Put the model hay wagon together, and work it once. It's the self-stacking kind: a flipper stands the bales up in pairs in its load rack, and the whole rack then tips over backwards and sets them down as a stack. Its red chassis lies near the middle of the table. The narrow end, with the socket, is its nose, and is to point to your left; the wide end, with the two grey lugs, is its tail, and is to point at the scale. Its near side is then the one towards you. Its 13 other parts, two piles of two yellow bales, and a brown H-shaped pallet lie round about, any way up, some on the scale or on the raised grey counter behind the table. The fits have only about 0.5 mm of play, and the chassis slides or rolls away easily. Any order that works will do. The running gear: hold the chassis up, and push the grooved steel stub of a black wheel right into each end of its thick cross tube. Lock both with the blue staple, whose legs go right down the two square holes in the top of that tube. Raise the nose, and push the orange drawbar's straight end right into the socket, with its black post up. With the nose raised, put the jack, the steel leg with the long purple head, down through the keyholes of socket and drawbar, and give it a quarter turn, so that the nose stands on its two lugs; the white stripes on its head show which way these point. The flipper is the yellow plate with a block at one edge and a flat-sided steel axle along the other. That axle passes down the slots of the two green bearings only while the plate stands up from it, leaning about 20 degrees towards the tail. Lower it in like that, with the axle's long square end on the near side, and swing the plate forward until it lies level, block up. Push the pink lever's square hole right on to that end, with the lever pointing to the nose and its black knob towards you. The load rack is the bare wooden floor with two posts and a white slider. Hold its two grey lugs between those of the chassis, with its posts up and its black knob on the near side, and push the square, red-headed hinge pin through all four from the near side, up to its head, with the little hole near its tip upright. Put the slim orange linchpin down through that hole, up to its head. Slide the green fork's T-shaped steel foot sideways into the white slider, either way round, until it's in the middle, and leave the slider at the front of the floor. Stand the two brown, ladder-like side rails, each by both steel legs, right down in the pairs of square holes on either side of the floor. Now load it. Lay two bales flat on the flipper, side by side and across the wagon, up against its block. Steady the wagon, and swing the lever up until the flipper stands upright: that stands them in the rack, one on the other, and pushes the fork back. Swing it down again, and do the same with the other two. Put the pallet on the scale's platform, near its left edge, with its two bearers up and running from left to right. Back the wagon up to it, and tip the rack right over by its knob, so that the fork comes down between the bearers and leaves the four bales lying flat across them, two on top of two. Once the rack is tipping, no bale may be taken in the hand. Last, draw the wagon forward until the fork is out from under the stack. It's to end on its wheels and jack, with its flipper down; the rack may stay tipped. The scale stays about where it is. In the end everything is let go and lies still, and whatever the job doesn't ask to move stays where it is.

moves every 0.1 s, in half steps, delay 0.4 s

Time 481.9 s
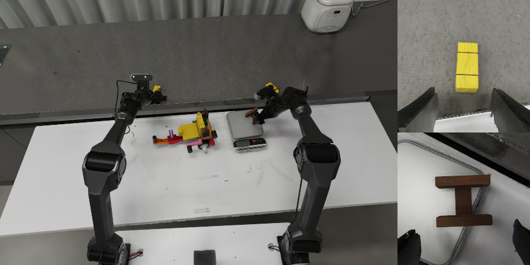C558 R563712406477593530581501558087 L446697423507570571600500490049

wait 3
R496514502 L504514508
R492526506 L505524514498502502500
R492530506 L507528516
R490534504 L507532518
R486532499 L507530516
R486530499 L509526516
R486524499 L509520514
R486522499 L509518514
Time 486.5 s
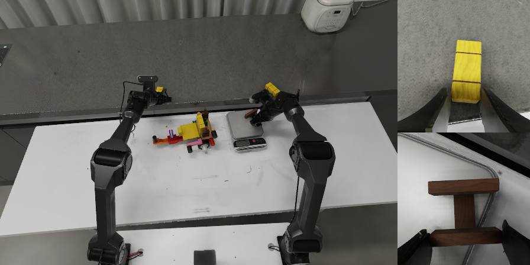C558 R559719405479594527584503554066 L452702424506575566600500491028

R484468495506518496490 L539470446498486500500
R482468497508520496490 L537474444500484500500
R478468497510522498504 L535478440500482502500
R484468501510518498500 L524482449502484504500
R484470499512520499490 L525486445502484504500
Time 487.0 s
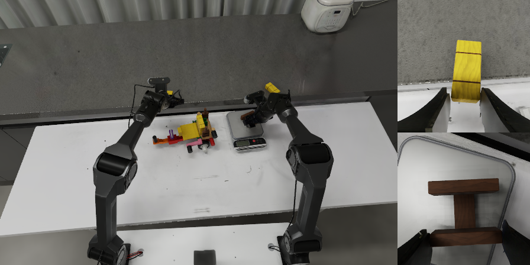C558 R554717401484595526589503545066 L466697412503578562600498499028

R480470497512522499490 L523490441504482506500
R486472501512518499504 L512492455504484506500
R482472501514518499500 L514496453506484508500
R478474499516518499490 L512500449508482508500
R488474505516516499490 L504498460506486508500
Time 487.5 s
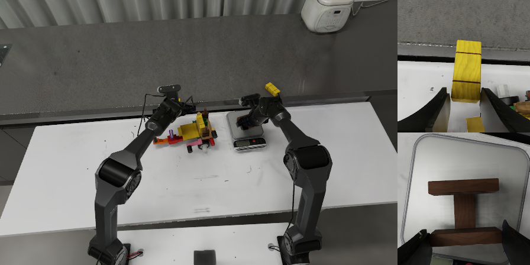C558 R549717396488596527595503532066 L475696399496579561599497510028

R486478505516516499504 L502500464508486510500
R484480505516514501500 L498502466509486512500
R488482507516514501490 L491502470509486512500
R489486512516510501490 L491504476509490512500
R493488516514506499504 L487504481509492512500
